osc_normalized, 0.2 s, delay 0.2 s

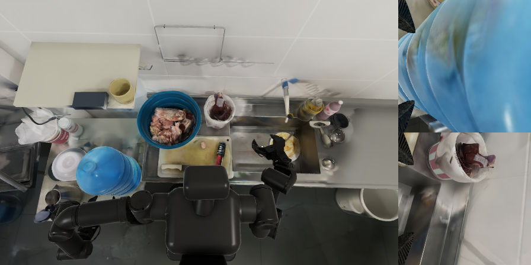R 375 -327 369, 78 23 -58, 29 -96 1, 95. L 44 568 210, 73 -1 -69, -1 -100 1, 95. Camera 41 12 1506, 29 1 -96, 1 -100 0

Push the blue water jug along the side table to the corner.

[0.000, 0.000, 0.000, 0.000, 0.000, 0.000, -1.00, -0.038, -0.001, -0.002, 0.000, 0.015, 0.004, -1.00]
